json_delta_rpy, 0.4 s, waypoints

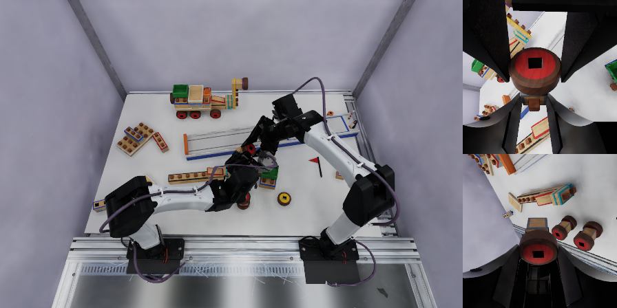R 296 -32 212, 22 62 -75, -32 -68 -66, 51. L 283 5 183, 95 -19 -23, -30 -69 -66, 31. Camera -173 15 960, 51 2 -86, 1 -100 -2

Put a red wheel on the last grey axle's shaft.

{"right": {"position": {"x": -0.4, "y": 1.7, "z": 1.8}, "rotation": {"roll": 0.2, "pitch": -0.2, "yaw": 0.2}, "grip": 0.13}, "left": {"position": {"x": 0.7, "y": 0.9, "z": -0.3}, "rotation": {"roll": 0.1, "pitch": -0.2, "yaw": 0.6}, "grip": 0.00}}
